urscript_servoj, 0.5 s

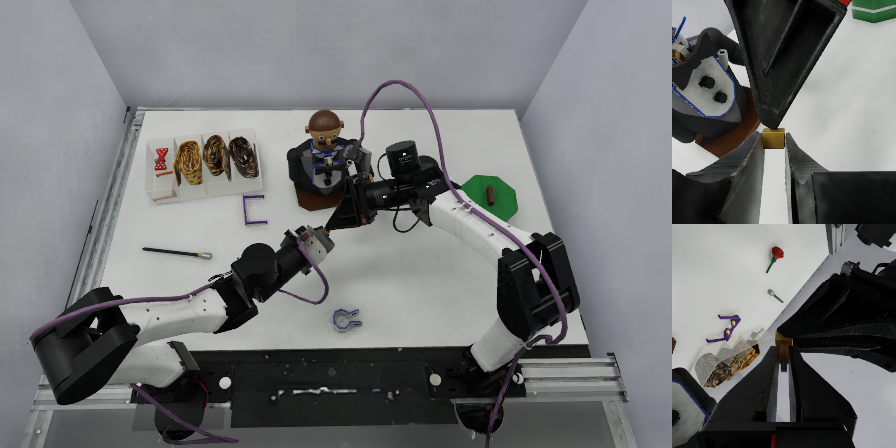R joints 27 94 67 -13 -54 16, 283 -3 186, 4 92 -38, -63 32 71, 8. L joints -53 73 25 46 -8 19, 264 15 175, 71 -71 -5, -68 -66 -32, 15. Camera -170 17 962, 50 -3 -87, -2 -100 3
servoj([0.4652, 1.6351, 1.1736, -0.2319, -0.9432, 0.2737]) # right
rq_move(233) # right
servoj([-0.9280, 1.2798, 0.4398, 0.7955, -0.1403, 0.3236]) # left
rq_move(212) # left

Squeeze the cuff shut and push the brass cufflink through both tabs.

servoj([0.4534, 1.6324, 1.1738, -0.2450, -0.9514, 0.2600]) # right
rq_move(167) # right
servoj([-0.9279, 1.2835, 0.4372, 0.8016, -0.1403, 0.3236]) # left
rq_move(255) # left
